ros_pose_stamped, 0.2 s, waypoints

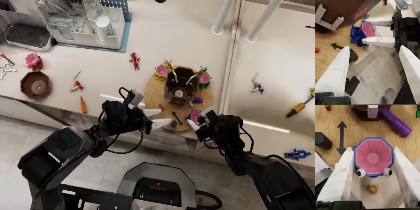R 391 -82 66, 55 54 -64, 70 -71 0, 50. L 354 42 148, 41 -84 -35, -52 -53 67, 69. Camera 164 24 935, 27 5 -96, 17 -99 0
right_pose: {position: {x: 0.3911, y: -0.0822, z: 0.0664}, orientation: {x: -0.839, y: -0.342, z: -0.391, w: 0.160}}
right_gripper: {position: 0.0497}
left_pose: {position: {x: 0.3543, y: 0.0417, z: 0.1481}, orientation: {x: 0.810, y: -0.133, z: 0.330, w: 0.466}}
left_gripper: {position: 0.0692}

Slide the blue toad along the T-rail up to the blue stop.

right_pose: {position: {x: 0.3914, y: -0.0820, z: 0.0664}, orientation: {x: -0.839, y: -0.342, z: -0.391, w: 0.160}}
right_gripper: {position: 0.0124}
left_pose: {position: {x: 0.3543, y: 0.0418, z: 0.1482}, orientation: {x: 0.810, y: -0.133, z: 0.330, w: 0.466}}
left_gripper: {position: 0.0702}
